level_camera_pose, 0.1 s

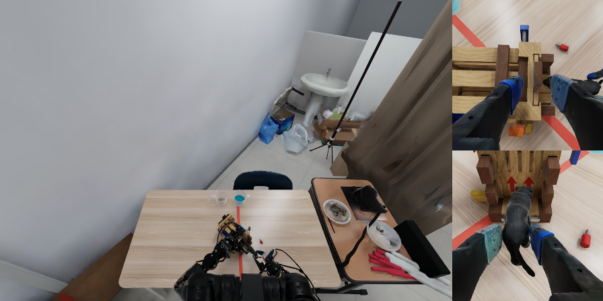R 170 1152 336, -64 36 68, 72 -1 69, 25. L 95 1067 398, 53 67 51, 70 -1 -71, 27. Camera 1221, 0 71 71, 100 -1 0
R542788334436536568572499569025 L524767350553567551570499429027

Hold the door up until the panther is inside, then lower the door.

R542788334436536568572498569000 L524768350553567552570500429026
